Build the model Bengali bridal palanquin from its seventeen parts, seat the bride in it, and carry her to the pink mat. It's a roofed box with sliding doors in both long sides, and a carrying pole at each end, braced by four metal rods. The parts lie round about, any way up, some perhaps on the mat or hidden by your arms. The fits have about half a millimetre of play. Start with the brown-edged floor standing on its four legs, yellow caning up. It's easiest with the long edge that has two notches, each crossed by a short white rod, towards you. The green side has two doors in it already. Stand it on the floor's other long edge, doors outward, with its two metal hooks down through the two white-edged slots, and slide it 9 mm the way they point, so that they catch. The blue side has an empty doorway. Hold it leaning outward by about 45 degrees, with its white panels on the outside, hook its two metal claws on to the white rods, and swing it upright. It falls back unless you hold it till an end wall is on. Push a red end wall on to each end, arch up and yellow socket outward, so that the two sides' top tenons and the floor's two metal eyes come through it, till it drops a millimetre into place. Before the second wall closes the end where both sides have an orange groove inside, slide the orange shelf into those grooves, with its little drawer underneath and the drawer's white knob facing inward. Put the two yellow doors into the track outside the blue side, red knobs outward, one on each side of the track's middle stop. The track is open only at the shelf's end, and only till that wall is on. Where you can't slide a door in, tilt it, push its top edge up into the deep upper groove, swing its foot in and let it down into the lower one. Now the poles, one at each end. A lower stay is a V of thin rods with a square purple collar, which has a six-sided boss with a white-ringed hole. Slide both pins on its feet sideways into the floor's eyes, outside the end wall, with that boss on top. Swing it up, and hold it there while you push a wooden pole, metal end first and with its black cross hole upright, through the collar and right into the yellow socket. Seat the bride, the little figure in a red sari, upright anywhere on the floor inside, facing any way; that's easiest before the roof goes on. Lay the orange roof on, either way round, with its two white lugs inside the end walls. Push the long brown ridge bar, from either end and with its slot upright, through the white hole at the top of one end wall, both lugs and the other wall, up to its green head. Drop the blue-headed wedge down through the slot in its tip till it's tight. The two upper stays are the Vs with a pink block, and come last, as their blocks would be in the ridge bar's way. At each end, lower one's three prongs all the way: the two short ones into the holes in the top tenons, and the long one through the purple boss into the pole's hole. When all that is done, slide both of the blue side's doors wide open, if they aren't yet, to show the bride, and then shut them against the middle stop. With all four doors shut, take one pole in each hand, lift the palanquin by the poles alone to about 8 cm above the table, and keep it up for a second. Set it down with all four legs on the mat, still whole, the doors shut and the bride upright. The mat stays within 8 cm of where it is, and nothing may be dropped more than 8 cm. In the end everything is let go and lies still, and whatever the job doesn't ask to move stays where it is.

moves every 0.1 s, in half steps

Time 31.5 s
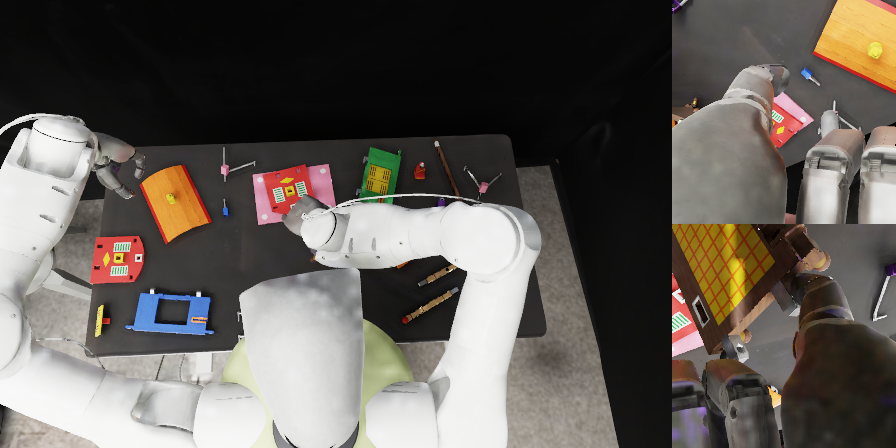C571 R488760334512599507557499418067e563662301 L396727351497596473496527596041e385665262

R487510492497500504500e482494501
R482512489497500506500e478496500
R478514486497500508500
R478516486495500507500
R485510491
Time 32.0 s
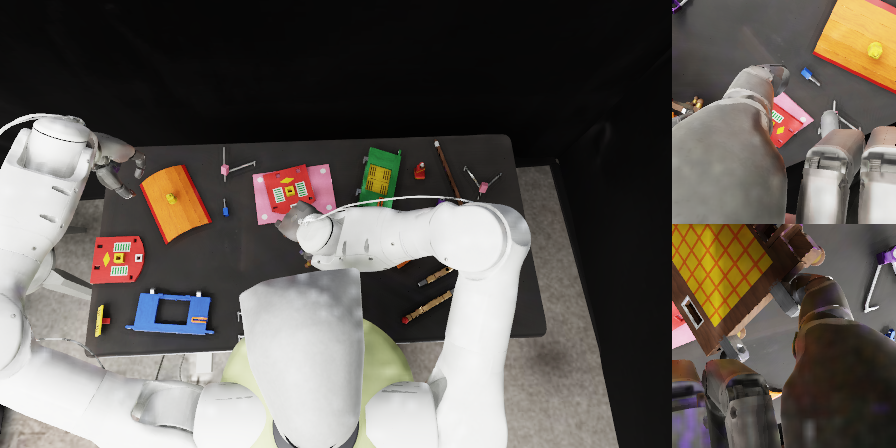C571 R484764331507600504557499418067e559663302 L396727351497596473496527596041e385665262

R487510492497500506500
R484516489497500508505
R482518487495500507500e487510506
R482518489495500507500e485510505
R489512492
